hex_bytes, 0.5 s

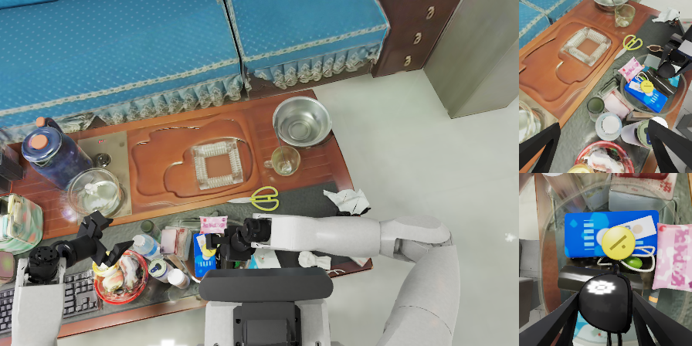R -122 1177 264, -46 89 -6, -10 1 99, 53. L -403 987 270, 51 67 53, 72 0 -69, 90. Camera 1307, -2 91 41, 100 2 0

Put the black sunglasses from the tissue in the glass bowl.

A0274198D8198407D67B780080080080080080001B
